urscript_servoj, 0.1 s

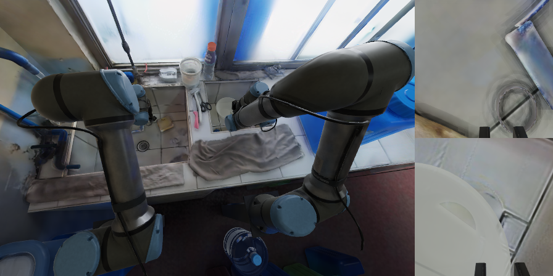R joints -79 -127 -123 -9 94 79, 546 -322 195, 16 7 -99, -92 -36 -17, 23. L joints -87 -150 -95 -22 91 -134, 652 216 72, 5 5 -100, 68 73 7, 19. Camera 73 -2 1049, 37 -14 -92, -16 -98 8
servoj([-1.3871, -2.2194, -2.1492, -0.1644, 1.6405, 1.3809]) # right
rq_move(187) # right
servoj([-1.5122, -2.6107, -1.6668, -0.3840, 1.5896, -2.3317]) # left
rq_move(199) # left

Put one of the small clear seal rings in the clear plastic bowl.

servoj([-1.3733, -2.1412, -2.1393, -0.3503, 1.7104, 1.4044]) # right
rq_move(89) # right
rq_move(198) # left
